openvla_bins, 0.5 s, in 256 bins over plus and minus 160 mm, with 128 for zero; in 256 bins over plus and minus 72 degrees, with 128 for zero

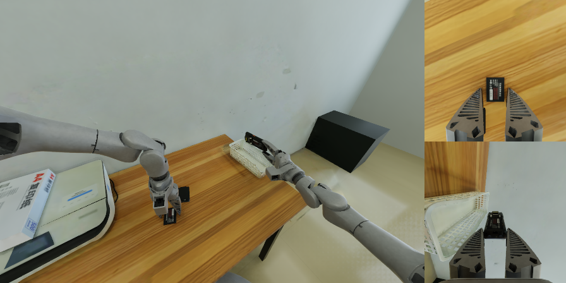R 285 33 846, -30 -50 81, -18 -81 -57, 66. L -183 311 676, 0 81 58, -98 10 -14, 69. Base. Camera 666, 0 -81 -58

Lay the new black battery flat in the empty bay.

127 131 127 140 147 96 54 127 129 129 128 128 128 100 128 128 128
